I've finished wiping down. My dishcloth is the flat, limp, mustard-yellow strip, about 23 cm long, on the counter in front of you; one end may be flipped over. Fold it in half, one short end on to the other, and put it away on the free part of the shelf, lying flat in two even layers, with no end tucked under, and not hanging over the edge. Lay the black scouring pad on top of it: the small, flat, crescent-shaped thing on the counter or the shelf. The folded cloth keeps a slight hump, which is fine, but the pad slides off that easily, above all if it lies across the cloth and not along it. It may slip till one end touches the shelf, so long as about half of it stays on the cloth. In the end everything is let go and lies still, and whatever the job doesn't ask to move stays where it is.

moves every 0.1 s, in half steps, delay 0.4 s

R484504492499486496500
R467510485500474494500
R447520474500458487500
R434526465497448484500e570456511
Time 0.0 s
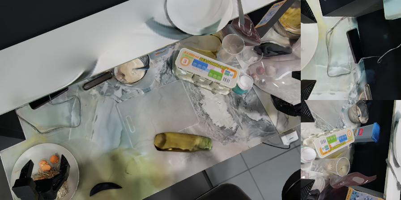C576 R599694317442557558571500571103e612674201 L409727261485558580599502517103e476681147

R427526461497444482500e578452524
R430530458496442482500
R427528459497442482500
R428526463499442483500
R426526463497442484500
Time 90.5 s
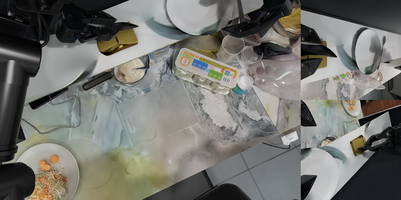C576 R542646346424564505506501600092e638616275 L475658346571564529537500407027e427626242

L497506501
L497506501
L500504500
hold
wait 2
L500500500500498500521
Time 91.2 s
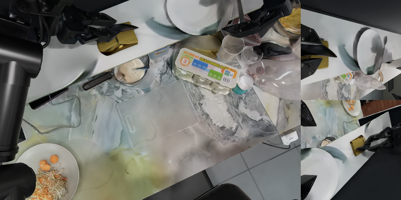C576 R542646346424564505506501600092e638616275 L475660346571564529537500407027e427627242

L500500500500498500521
L500500500500500500517
L500498500500500500507
hold
hold
hold
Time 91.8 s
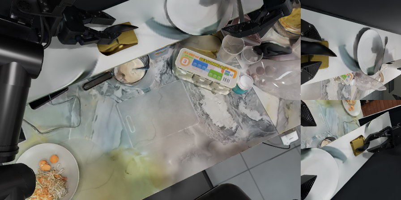C576 R542646346424564505506501600092e638616275 L475661346571564529538500407041e427627242

hold
L500480500
L498462499
L492434497502500501509
L485416495502500501509
L468412489502500501508
L454420487
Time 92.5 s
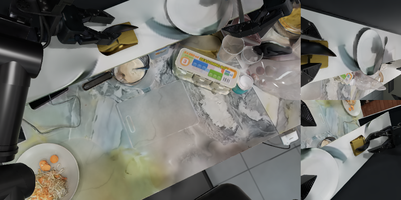C576 R542646346424564505506501600092e638616275 L475659346571565529538499408047e427626242

L455444489
L468462494
L486484497
L494494500
hold
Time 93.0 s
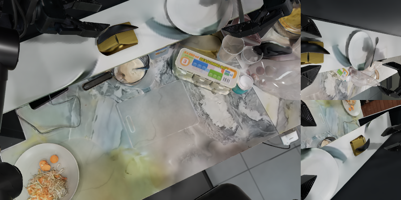C576 R542646346424564505506501600092e638616275 L469641343571564528537500407056e425617242

hold
hold
hold
hold
hold
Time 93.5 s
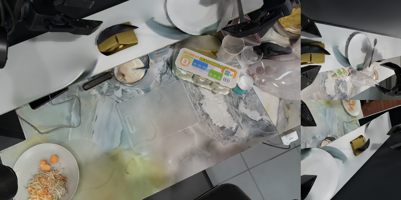C576 R542646346424564505506501600092e638616275 L466637342571564529538500407057e424615241

hold
hold
hold
hold
hold
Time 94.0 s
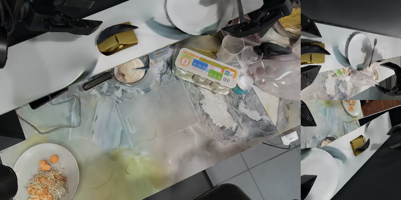C576 R542646346424564505506501600092e638616275 L466637342571564529538500407057e424615241

hold
hold
hold
hold
hold
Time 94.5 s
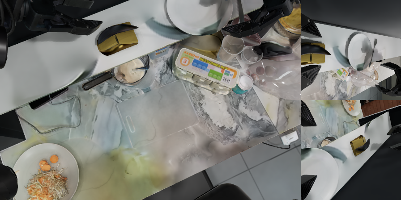C576 R542646346424564505506501600092e638616275 L466637342571564529538500408057e424615241

done
